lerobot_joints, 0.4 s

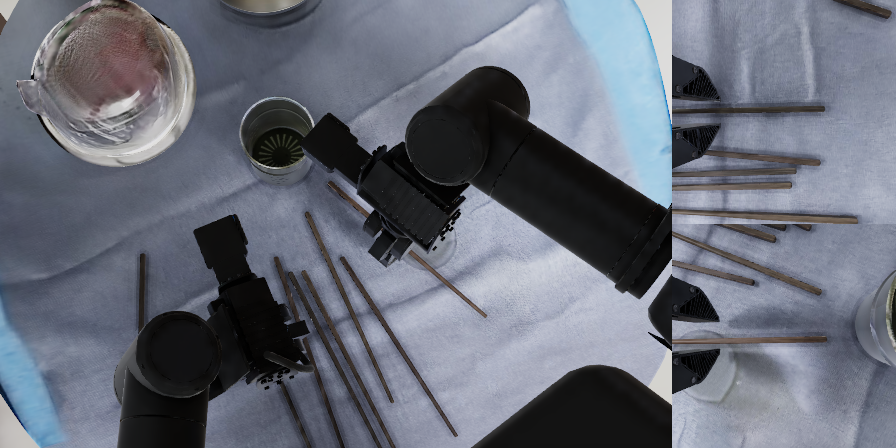R joints -19 -13 25 -77 -61 83 -42, 340 -142 37, 0 0 -100, 30 -95 0, 26. L joints -19 12 -40 -75 88 63 68, 303 58 37, 0 0 -100, -15 -99 0, 23. Camera 169 51 1253, 18 -11 -98, -52 -85 0
{"right_j1.pos": -19.4, "right_j2.pos": -12.8, "right_j3.pos": 25.2, "right_j4.pos": -76.6, "right_j5.pos": -60.5, "right_j6.pos": 83.5, "right_j7.pos": -41.6, "right_grip.pos": 24, "left_j1.pos": -18.5, "left_j2.pos": 11.7, "left_j3.pos": -39.7, "left_j4.pos": -75.2, "left_j5.pos": 87.5, "left_j6.pos": 63.4, "left_j7.pos": 67.6, "left_grip.pos": 21}

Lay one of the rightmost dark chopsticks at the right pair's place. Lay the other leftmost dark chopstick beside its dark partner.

{"right_j1.pos": -19.8, "right_j2.pos": -13.1, "right_j3.pos": 26.2, "right_j4.pos": -75.8, "right_j5.pos": -59.9, "right_j6.pos": 82.4, "right_j7.pos": -40.2, "right_grip.pos": 24, "left_j1.pos": -18.6, "left_j2.pos": 11.6, "left_j3.pos": -40.1, "left_j4.pos": -74.7, "left_j5.pos": 86.7, "left_j6.pos": 63.0, "left_j7.pos": 66.3, "left_grip.pos": 22}
